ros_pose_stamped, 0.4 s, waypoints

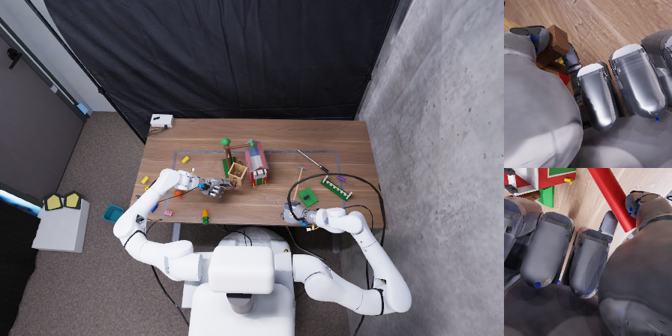R 277 -193 236, 51 -11 -85, -34 -94 -7, 13, tips -52 -151 231, -51 -173 232, -28 -145 135, -6 -146 132, 13 -153 122. L 444 96 180, -20 -97 -11, -4 12 -99, 14, tips -65 156 214, -67 179 216, -37 152 123, -16 154 122, 3 162 113. Camera -103 -32 1455, 46 2 -89, 1 -100 -2
right_pose: {position: {x: 0.2769, y: -0.1930, z: 0.2359}, orientation: {x: 0.947, y: -0.174, z: 0.269, w: 0.010}}
right_gripper: {position: 0.0132}
right_thumb: {thumb_x: -0.0524, thumb_y: -0.1514, thumb_z: 0.2308}
right_index: {index_x: -0.0513, index_y: -0.1729, index_z: 0.2316}
right_middle: {middle_x: -0.0278, middle_y: -0.1451, middle_z: 0.1352}
right_ring: {ring_x: -0.0063, ring_y: -0.1464, ring_z: 0.1316}
right_little: {little_x: 0.0128, little_y: -0.1527, little_z: 0.1225}
left_pose: {position: {x: 0.4437, y: 0.0962, z: 0.1797}, orientation: {x: -0.052, y: -0.742, z: 0.662, w: 0.089}}
left_gripper: {position: 0.0135}
left_thumb: {thumb_x: -0.0655, thumb_y: 0.1556, thumb_z: 0.2139}
left_index: {index_x: -0.0672, index_y: 0.1794, index_z: 0.2163}
left_middle: {middle_x: -0.0366, middle_y: 0.1517, middle_z: 0.1232}
left_ring: {ring_x: -0.0159, ring_y: 0.1543, ring_z: 0.1215}
left_little: {little_x: 0.0033, little_y: 0.1617, little_z: 0.1134}

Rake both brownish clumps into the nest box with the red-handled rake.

right_pose: {position: {x: 0.2770, y: -0.1931, z: 0.2358}, orientation: {x: 0.947, y: -0.174, z: 0.270, w: 0.009}}
right_gripper: {position: 0.0056}
right_thumb: {thumb_x: -0.0525, thumb_y: -0.1512, thumb_z: 0.2309}
right_index: {index_x: -0.0515, index_y: -0.1735, index_z: 0.2318}
left_pose: {position: {x: 0.4538, y: 0.0942, z: 0.1617}, orientation: {x: 0.061, y: -0.738, z: 0.672, w: -0.005}}
left_gripper: {position: 0.0000}
left_thumb: {thumb_x: -0.0654, thumb_y: 0.1555, thumb_z: 0.2140}
left_index: {index_x: -0.0669, index_y: 0.1789, index_z: 0.2161}
